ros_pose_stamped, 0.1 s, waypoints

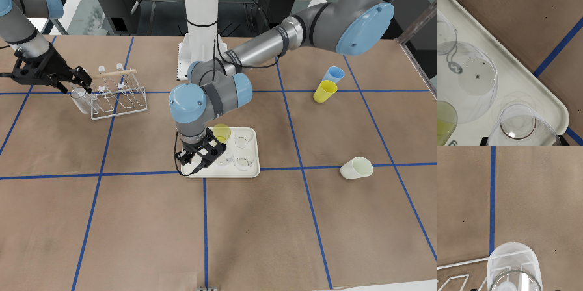R 336 -449 165, 0 0 -100, -2 -100 0, 81. L 564 -33 89, -1 0 -100, 68 -74 0, 72. Camera 807 4 704, -41 7 -91, 6 100 5
right_pose: {position: {x: 0.3364, y: -0.4493, z: 0.1646}, orientation: {x: -1.000, y: 0.011, z: 0.001, w: 0.002}}
right_gripper: {position: 0.0814}
left_pose: {position: {x: 0.5638, y: -0.0327, z: 0.0894}, orientation: {x: -0.932, y: -0.362, z: 0.003, w: 0.001}}
left_gripper: {position: 0.0721}

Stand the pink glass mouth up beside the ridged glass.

right_pose: {position: {x: 0.3364, y: -0.4494, z: 0.1565}, orientation: {x: -1.000, y: 0.008, z: -0.001, w: 0.004}}
right_gripper: {position: 0.0812}
left_pose: {position: {x: 0.5638, y: -0.0342, z: 0.0823}, orientation: {x: -0.933, y: -0.361, z: 0.002, w: 0.001}}
left_gripper: {position: 0.0315}
